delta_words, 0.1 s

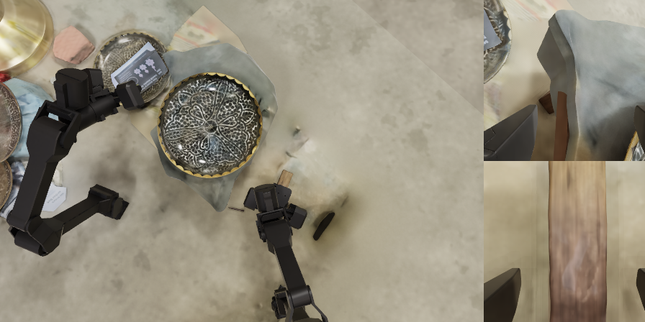R 115 1065 108, 19 88 44, 92 0 -39, 62. L -282 781 356, 42 63 65, 85 -52 -4, 52. Camera 1113, 0 98 22, 100 0 0

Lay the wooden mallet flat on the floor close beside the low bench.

R right 3 down 12 away 8 tipaway 0 open 1 L right 0 tipaway 0 open 1
